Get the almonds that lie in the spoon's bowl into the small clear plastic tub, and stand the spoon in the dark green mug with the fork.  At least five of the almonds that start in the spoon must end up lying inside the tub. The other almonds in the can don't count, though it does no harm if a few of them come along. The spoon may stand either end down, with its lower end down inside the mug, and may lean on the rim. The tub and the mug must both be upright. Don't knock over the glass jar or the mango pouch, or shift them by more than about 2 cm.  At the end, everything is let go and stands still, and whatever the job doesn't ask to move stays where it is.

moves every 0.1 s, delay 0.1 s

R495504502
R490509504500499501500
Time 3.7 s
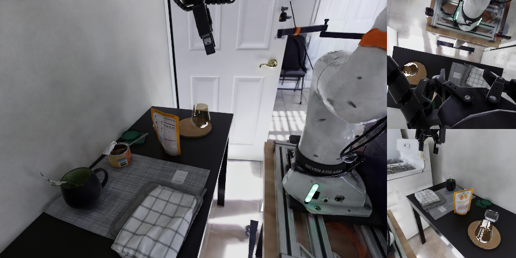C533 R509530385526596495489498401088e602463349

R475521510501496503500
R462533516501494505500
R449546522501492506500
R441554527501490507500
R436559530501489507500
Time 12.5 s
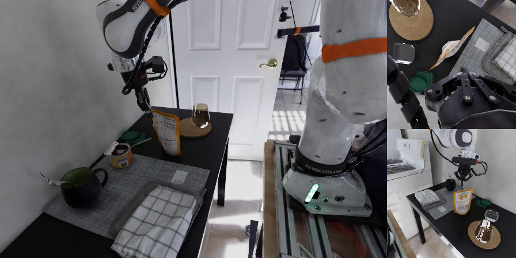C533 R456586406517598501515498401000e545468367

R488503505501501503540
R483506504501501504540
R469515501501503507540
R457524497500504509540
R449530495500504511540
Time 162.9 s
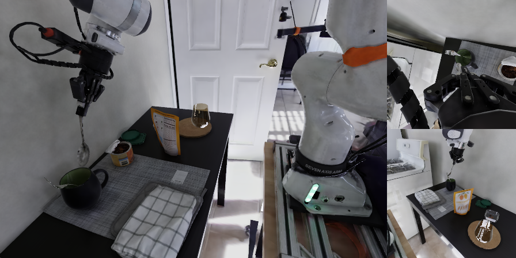C533 R418562369464583458502546589003e546467356

R497502501
R497501502
R497501502
R497501502
R497501502
R497501502
R497501502
R497501502
R497501502
R497501501
R498500501
hold
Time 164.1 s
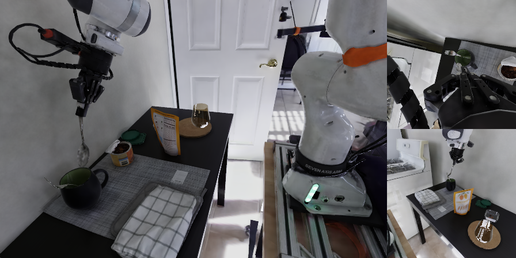C533 R417562369464584458502545589004e545467355

hold
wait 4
R501500498
R502500498500497499496
R504500498501495498496
R507499500504489495496
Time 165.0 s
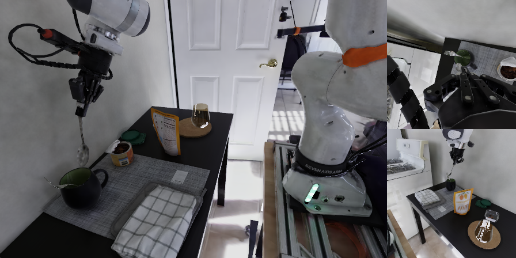C533 R417562370464584458502545589004e545467355

R510499501507483493496
R513498503511476492496
R514499504514471491496
R515500504517467492496
R514500504518465493496
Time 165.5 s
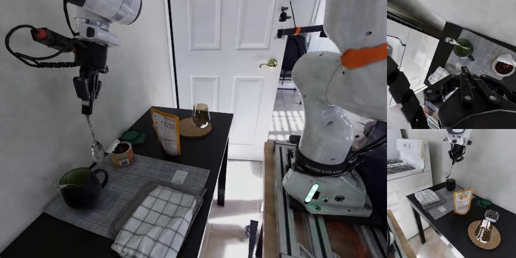C533 R423561370483591462485536592004e543468355

R513501504517463495496
R512501503516461497496
R511501503513460499496
R510501503511459500496
R509501504509458501496
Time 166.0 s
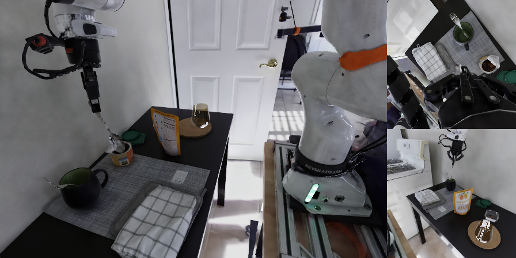C533 R428561372502598479447519583004e540470353

R508501504507458502496
R507502504504457502496
R507501504502457502496
R506501505501457502496
R507501506500457502496
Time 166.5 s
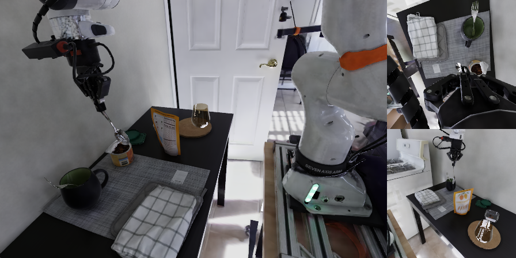C533 R430562375508599490413511548004e540470352

R507501506499457502496
R507501506499457502496
R507500505499456502496
R507500505499456503496
R507500504498456503496
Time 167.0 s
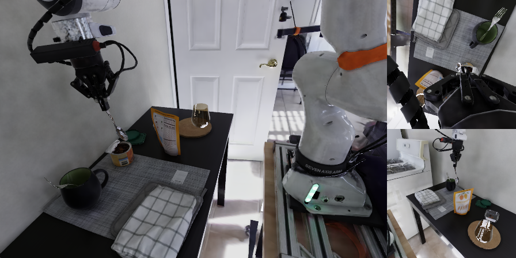C533 R432563379510599496401510500003e539470353

R507500504497456504496
R508500504497457504496
R509501504497457504496
R510501503497456504496
R510501503497456504497
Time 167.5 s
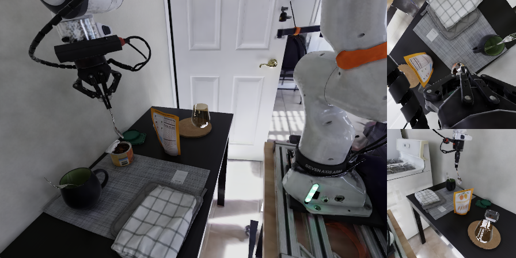C533 R432563383510600499413508451003e540470355

R510502502497456504497
R510502503497456504497
R510502503497456503496
R510502503497456503497
R509502504497456502497
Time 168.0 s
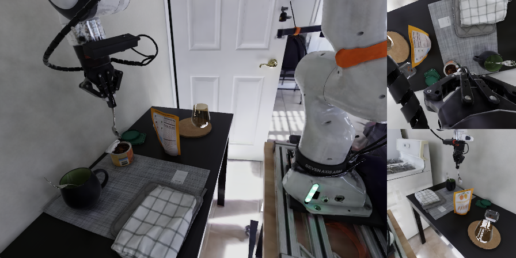C533 R434564386508600500448505414003e542469356

R509503504498456501496
R508505506500456499497
R506507506502456499497
R505509507505457498496
R503512509506457497497
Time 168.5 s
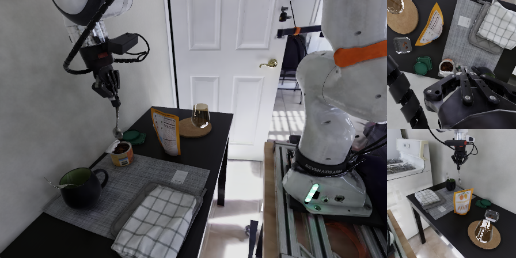C533 R436565390510599505497505400003e542468357

R501514510509458497496
R500516511511458497497
R499518512512459497497
R499519511513459498497
R499518511513459499497
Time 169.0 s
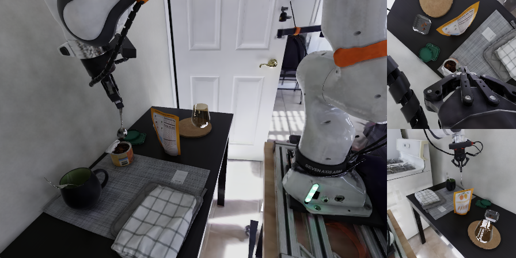C533 R436570396509597524544518412003e542468357

R499518509513458500497
R501515506511460501497
R504512503510463502497
R507507499506470502497
R509503497504477502497
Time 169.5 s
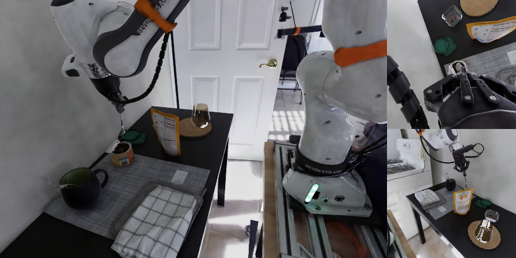C533 R432577402494591542577531444003e543468357

R509499496501484501497
R508497495500489501497
R507497494499492501497
R506497494499494501497
R506498495499494501497
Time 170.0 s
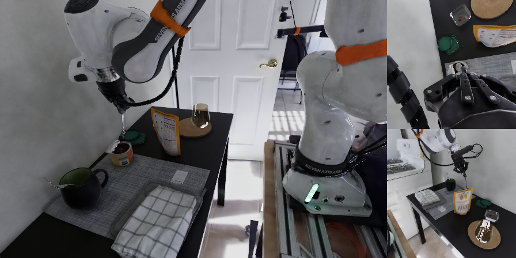C533 R433577403489589544582533454003e546467357

R505498495499494500497
R506498496499495500497
R505498497499497500497
R503498498
hold
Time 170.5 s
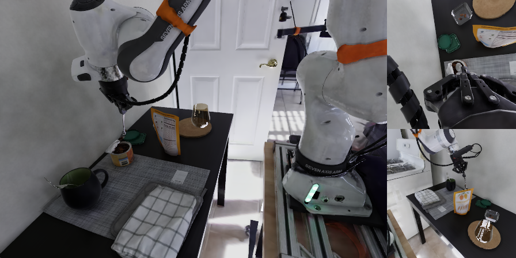C533 R435577401486589543584533458003e548466358

hold
R498501500
R498501500
R498501500
R498501500
R498501500
R498501500
R498501500
R498501501
R498501501
R498501501
R498501501
R498501501
R498501501
R498500500
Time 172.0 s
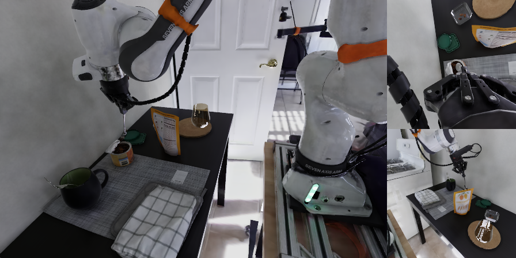C533 R435577401486590542585533458003e549465358

hold
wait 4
R500501500
R500501500499502500497
R498503500499503499497
R497505500498505498497
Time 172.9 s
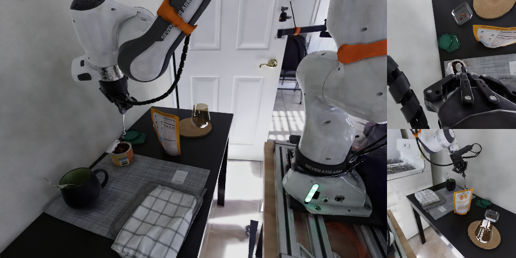C533 R434577401486589543585533458003e548466358

R496507501498506496497
R495508501497507496497
R493508501497506495497
R493509500497506495497
R493509500497506495497
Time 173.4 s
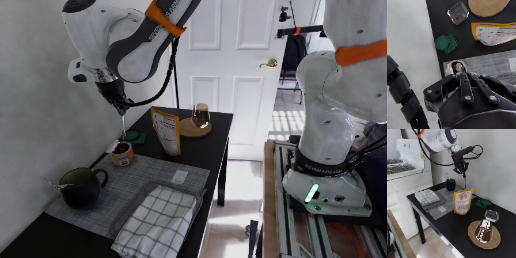C533 R433579402493591541582529450003e543468357

R493509500497505494497
R494510500497504495497
R495511500497503495497
R497512500497502496497
R498512500498501497497
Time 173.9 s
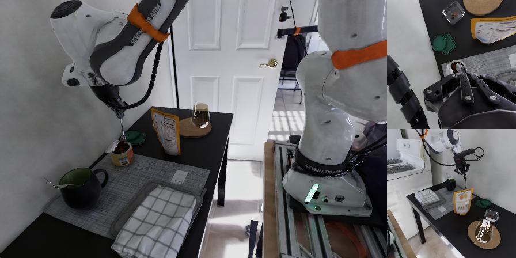C533 R431582402498592540579526445003e538471356

R499509500498500498497
R500509499498499498497
R500509499
R500508498
R500508499
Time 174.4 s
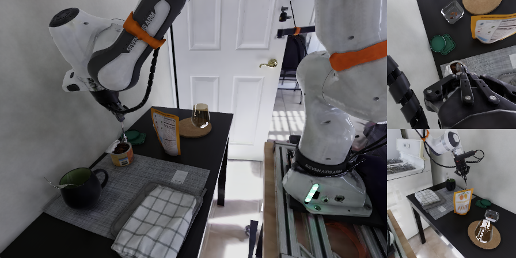C533 R431585403500591540579524444003e535472355

R499508499
R499506499
R498505498497499500497
R498503498497499501497
R498503498497499501497
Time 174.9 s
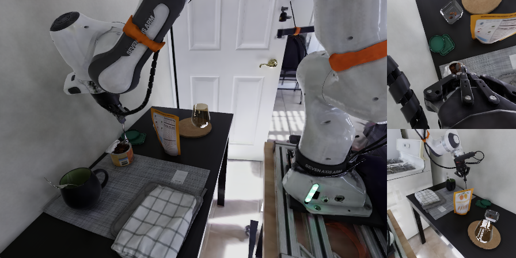C533 R431587403501591540580524444003e534473355

R498503498
R499503498
R499502498
hold
hold
hold
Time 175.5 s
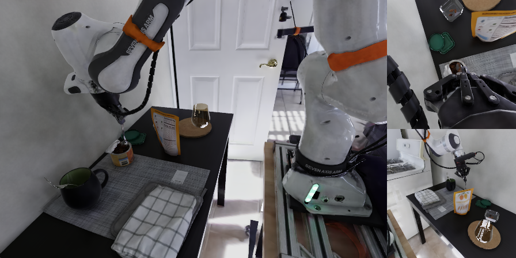C533 R430588403500592538580523444003e534473356

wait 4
R501501500
R501502500
R502503500
R502505500
R502507500
R502508500
R502508500
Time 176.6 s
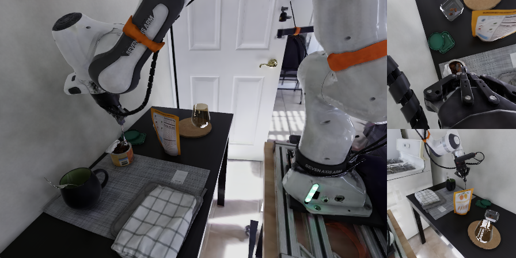C533 R430588402500592538580523445003e534473356

R502507500
R502506500
R502506500
R502506500
R503506500
R503506500
R503507500
R503506500
R503506500
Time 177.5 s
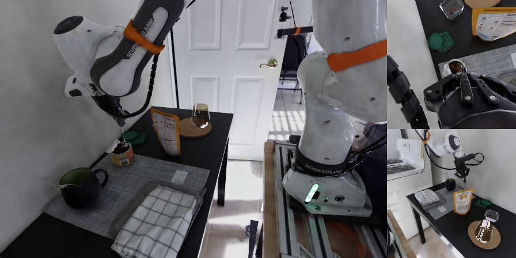C533 R430590402500593538580523445003e533474356

R503506501
R503506501
R503506501
R500500500
R500500500500500500497
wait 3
R500500499
hold
R501500498
R501501498
R501501498
R501501499
R501501500
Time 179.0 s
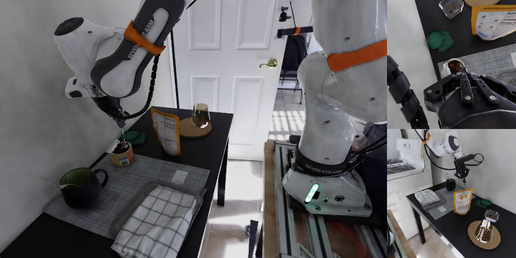C533 R430590402500593538581523445003e533474356

hold
R501501500
R501502500
hold
R501502500
R501502500
R501502500
R501502500
R501502500
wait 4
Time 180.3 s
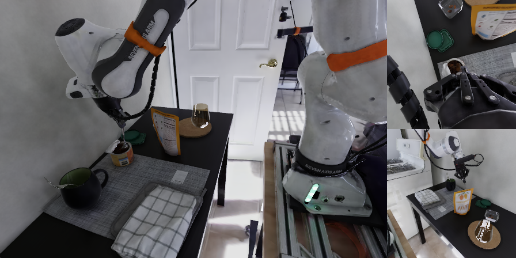C533 R430591402499593537580523445003e533474356

R500501500
R499501501
hold
R498501501
R498501502
R497501502
R497500503
R496500503
R496500504
R495500504
R494500504
R494500505
R493500505
R493500505
R493500506
R492500506
R492500506
R492500506
R492500506
R492500505
R492500505
R492500505
R492500505
R493500505
R493500505
R493500505
R493500505
R493500505
R493500505
R493500504
R493499504
R493499504
R493499504
R493499504
R494498503
R494498503
R495497502
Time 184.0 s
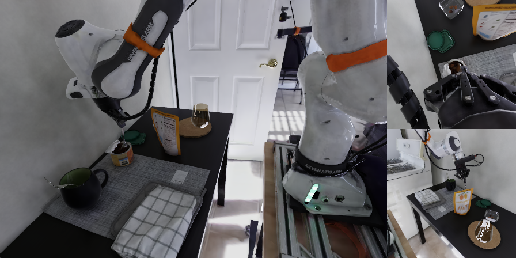C533 R430591403500593538580523445003e533474356

R495497502
R496497502
R497497501
R497497501
R497497501
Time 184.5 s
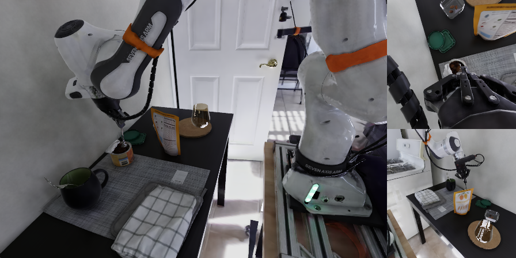C533 R429591403499592538580523445003e532475356

R498497501
R498497500
R499497500
R500497499
R501497499
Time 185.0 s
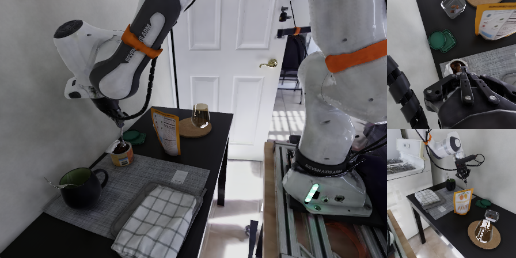C533 R428591403499592538580524445003e532475356

R501497499
R501497499
R501497499
R501497499
R501498499
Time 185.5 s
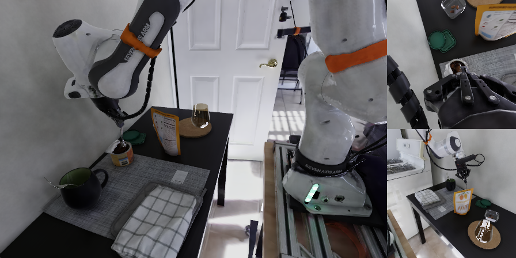C533 R428591403500592538580523445003e532475357

R501498499
R501498499
hold
hold
hold
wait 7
